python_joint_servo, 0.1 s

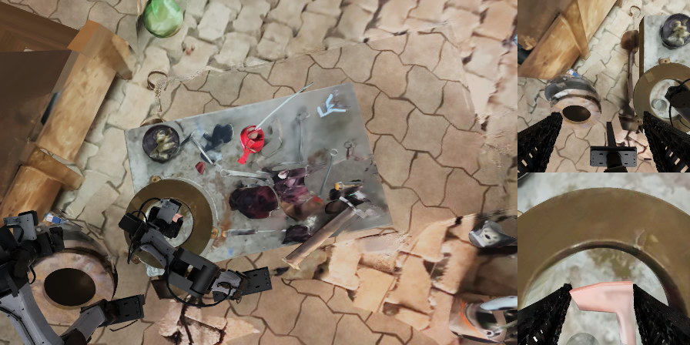R joints 48 109 66 -43 29 85, 290 -35 31, 40 -29 -87, -62 -78 -2, 71. L joints 13 78 98 -84 5 11, 277 281 306, 45 2 -89, 1 -100 -2, 94. Camera 117 -317 1457, 18 -4 -98, -21 -98 0
right.servo_j([0.833, 1.901, 1.149, -0.749, 0.515, 1.482])
right.gripper.move(0.071)
left.servo_j([0.223, 1.353, 1.710, -1.462, 0.087, 0.190])
left.gripper.move(0.094)

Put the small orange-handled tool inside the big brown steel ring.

right.servo_j([0.847, 1.927, 1.137, -0.754, 0.566, 1.517])
right.gripper.move(0.031)
